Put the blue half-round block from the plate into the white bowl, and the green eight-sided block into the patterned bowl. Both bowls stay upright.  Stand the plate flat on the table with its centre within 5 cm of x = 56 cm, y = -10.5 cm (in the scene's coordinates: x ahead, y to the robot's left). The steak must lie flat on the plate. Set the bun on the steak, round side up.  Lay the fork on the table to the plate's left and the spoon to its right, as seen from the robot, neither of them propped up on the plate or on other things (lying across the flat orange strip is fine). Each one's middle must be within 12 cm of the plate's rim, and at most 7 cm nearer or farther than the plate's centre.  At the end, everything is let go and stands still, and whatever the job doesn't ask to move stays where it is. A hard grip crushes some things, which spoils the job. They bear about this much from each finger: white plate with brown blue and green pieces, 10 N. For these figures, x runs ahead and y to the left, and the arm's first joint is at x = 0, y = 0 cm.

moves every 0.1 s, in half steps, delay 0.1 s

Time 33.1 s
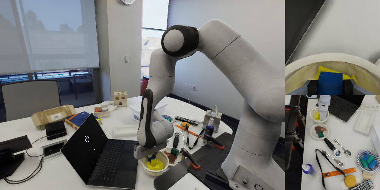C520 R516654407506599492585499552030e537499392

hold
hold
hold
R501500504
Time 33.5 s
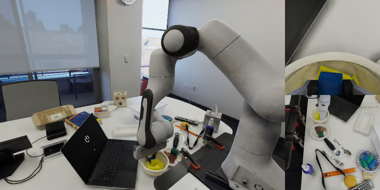C520 R516654407506599492585499552030e537499392

R501500504
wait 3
R501500502500498500514
R501500502500498500514
R501500502500498500509
hold
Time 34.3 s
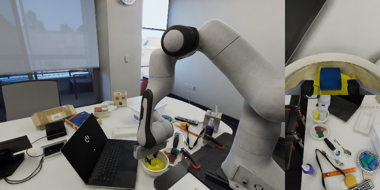C520 R516654407506599492585499552044e537499392

hold
hold
R502482499
R502462499
R510420498
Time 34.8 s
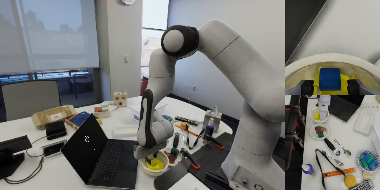C520 R516654408507599492585498553044e537498391

R516380498
R552362512496490501500
R586360522494482500500
R609392530494476500518
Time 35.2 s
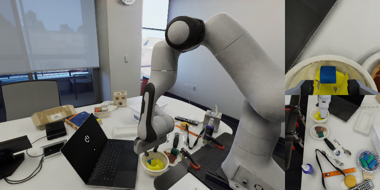C520 R517644411506600494584498555044e541491390

R619426535492476501518
R617456536492474501510
R585474520494482500500
R576480519494482502500
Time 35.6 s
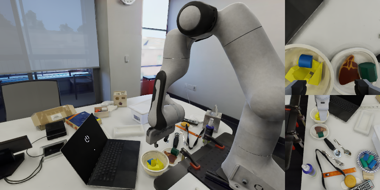C520 R534635419506600493576500565062e552482393

R572480519496478501500
R579480525497474503500
R565478517497482503500
R571488522497482503500
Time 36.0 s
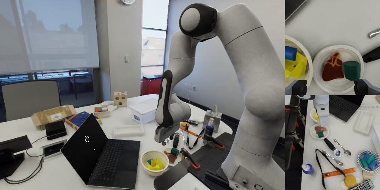C520 R542636423507600493570500571062e557481398

R568498520497482503500
R568504520497480503500
R558506516496484501500
R540520504496490501500
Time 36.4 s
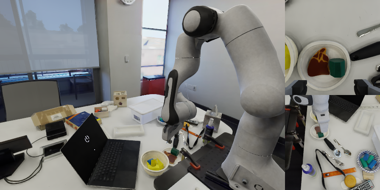C520 R551636428507600493564501577062e562482403

R522530496498494501500
R509536490
R503536490
R499534492
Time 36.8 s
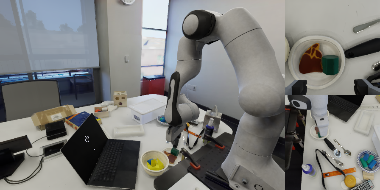C520 R555639429507599493562501578062e563484406

R496530495
R496526495
R496524495
R496522495
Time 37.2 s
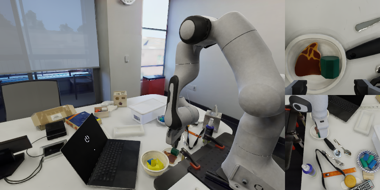C520 R556643429508599493562501579062e561488409

R496516495
R495510493
R495506493
R495502493
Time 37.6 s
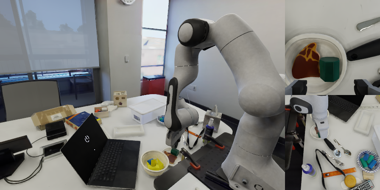C520 R555645429508599493562501579062e561490410

R495502493
R496502495
R496502495
R497502493
R497502493
R497502493
R497502493
R497502493
R498502494
R500502496
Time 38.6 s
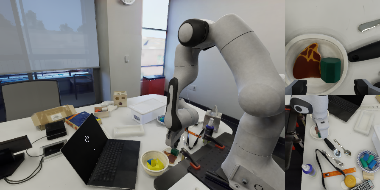C520 R555645428507599493560501580062e561490410

hold
hold
hold
R499498496
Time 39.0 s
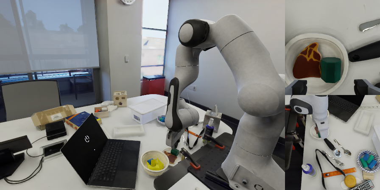C520 R555646428507599492560502580062e562490411

hold
hold
hold
hold
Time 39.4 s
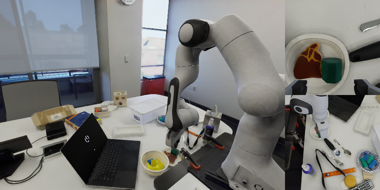C520 R555646428507599492561502579062e562491411

R502510499
R502522499
R502536499500502500500
R500546500
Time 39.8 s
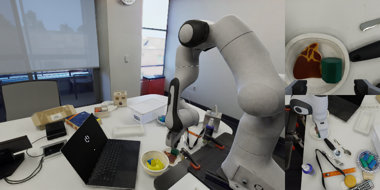C520 R555646428506599492561502579062e562492412

R497548503
R496544506
R497538508
R495532509
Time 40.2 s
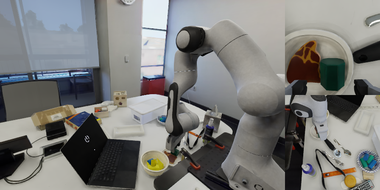C520 R556652427506599492562502579062e561497414

R495526509
R495520509
R497518508
R497520508
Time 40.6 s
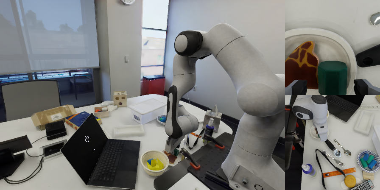C520 R555656427506599492562502579062e560501416

R497516508
R497512508
R497508508
R497506508
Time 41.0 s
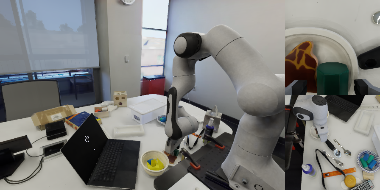C520 R555657427506599492562502579062e559502417

R498504507
R500502504
hold
hold
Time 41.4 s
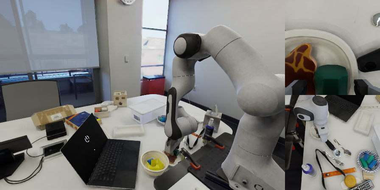C520 R555658428506600492562502579062e559502417

hold
R501502502500500500495
R501502502500500500495
R501502502500500500494
R500500500500500500494
R500500500500500500495
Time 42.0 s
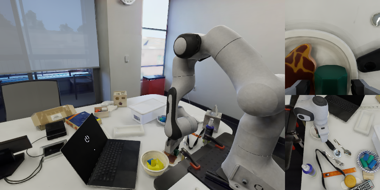C520 R555658428506600492562502578050e559503417

R500500500500500500494
R500500500500500500494
R500500500500500500495
R500500500500500500494
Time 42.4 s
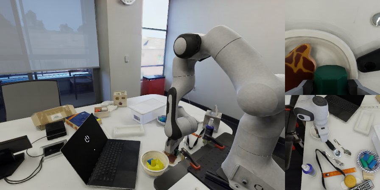C520 R555658428506600492562502578040e559503417

R500500500500500500495
R500500500500500500495
R500478500500500500507
R501456497
R503408497
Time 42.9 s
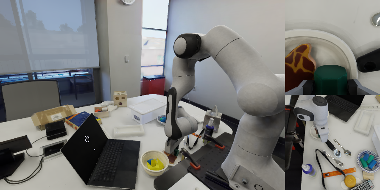C520 R555658428506600492562502578039e560502416

R505362496
R509336522497504499500
R513360516
R516364541497506499500
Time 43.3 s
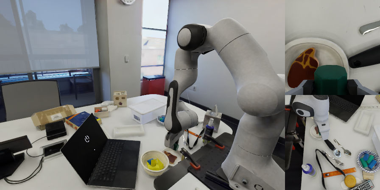C520 R554644432505600493563502578039e563491412

R519404553497508499500
R520436567497508499500
R518462579497508499500
R512478564497506497500
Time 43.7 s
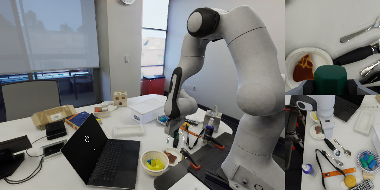C520 R555634442504600494567502574039e569481407

R507486568497504497500
R503490572497504499500
R501494584497504499500
R501500568
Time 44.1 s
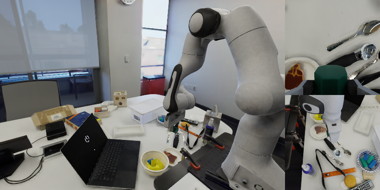C520 R556631454504600494570501571039e572482409

R503504574497504497500
R503506578497504497500
R502504587497504499500
R498504572
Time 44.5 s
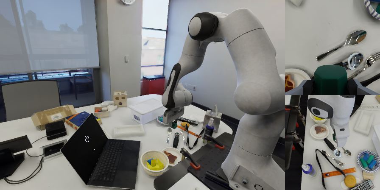C520 R557631464504600495573501569039e573484412

R500502575497504499500
R498502578496504500500
R498500587496504500500
R494500573
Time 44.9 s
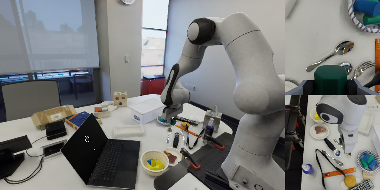C520 R558632476504600495575501566039e574488415

R494500578497504499500
R493500580497506499500
R492500589497506499500
R491498575497506499500
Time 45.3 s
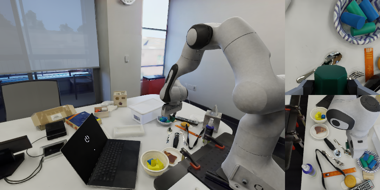C520 R559632488504600496577500563039e575493419

R490498577498508501500
R489498582496508501500
R488498591496510501500
R487496576496508501500
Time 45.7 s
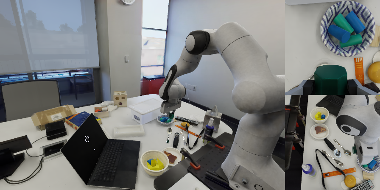C520 R559632502504600496580500560039e576499423

R487498581498508501500
R484498584498508501500
R482498591498510501500
R481498576498508501500
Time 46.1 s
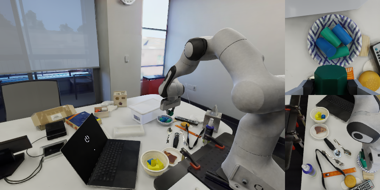C520 R561633514504600496582499557039e577507427

R480516575497506503500
R478532571497506503500
R478542569497506503500
R474536555499506503500
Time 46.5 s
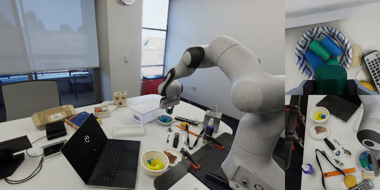C520 R562636524504600496584499554039e578517430

R472536537
R469532521
R470524512
R471518507
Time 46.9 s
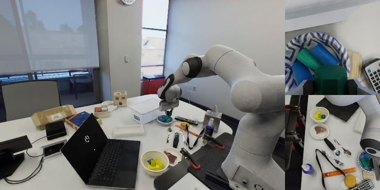C520 R562643527504600497585498552039e578527432

R472510507
R474500506
R474498504
R474498504
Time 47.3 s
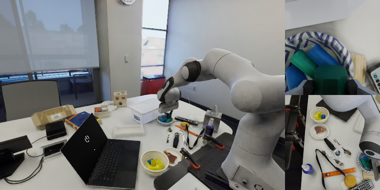C520 R561648528504600497585498552039e578531432

R473500502
R473502502
R475500501
R475498501
